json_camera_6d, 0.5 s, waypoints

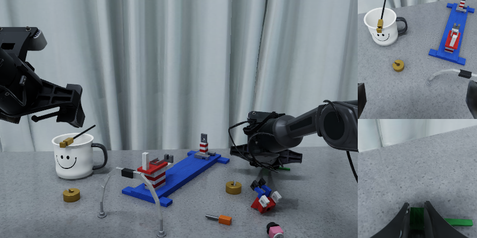R 218 99 943, 26 26 93, 95 9 -29, 13. L -202 -4 580, 17 39 91, 98 5 -20, 100. Camera 369, 0 -96 -27
{"right": {"position": [0.218, 0.099, 0.943], "rotation": [0.162, -0.961, 0.226, 0.953, 0.093, -0.288], "gripper": 0.013}, "left": {"position": [-0.202, -0.004, 0.580], "rotation": [0.127, -0.920, 0.371, 0.977, 0.052, -0.205], "gripper": 0.100}}

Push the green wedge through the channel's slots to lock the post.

{"right": {"position": [0.210, 0.070, 0.907], "rotation": [0.073, -0.915, 0.396, 0.980, -0.007, -0.198], "gripper": 0.000}, "left": {"position": [-0.202, -0.004, 0.580], "rotation": [0.126, -0.921, 0.368, 0.978, 0.054, -0.199], "gripper": 0.100}}
